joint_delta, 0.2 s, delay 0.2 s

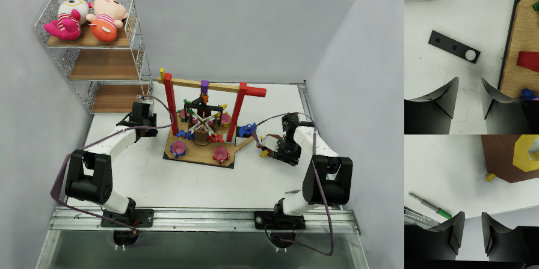R joints -5 89 57 -58 9 -75, 241 -386 70, 0 -16 -99, 94 -34 6, 29. L joints -11 88 54 -17 -6 -8, 367 254 82, 63 -1 -78, 0 -100 1, 38. Camera -160 31 953, 51 -2 -86, 1 -100 3

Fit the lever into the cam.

R457554475326611219499
